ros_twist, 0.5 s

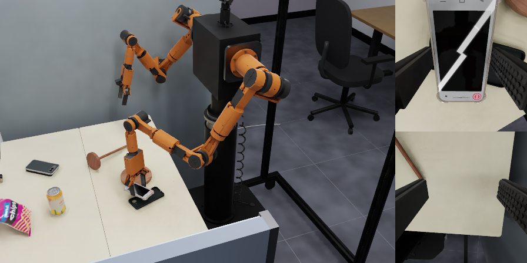R 378 -390 197, 26 4 -96, 1 -100 -4, 72. L 456 143 57, -1 6 -100, -84 -54 -2, 62. Base. Camera 754 1530 1319, -32 -76 -56, -92 38 0

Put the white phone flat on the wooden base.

right_twist: {linear: {x: 0.000, y: 0.000, z: 0.000}, angular: {x: 0.00, y: 0.00, z: 0.00}}
right_gripper: {position: 0.072}
left_twist: {linear: {x: -0.023, y: -0.135, z: -0.015}, angular: {x: -0.04, y: -0.02, z: 0.63}}
left_gripper: {position: 0.047}
cmd_vel: {linear: {x: 0.000, y: 0.000}, angular: {z: 0.000}}
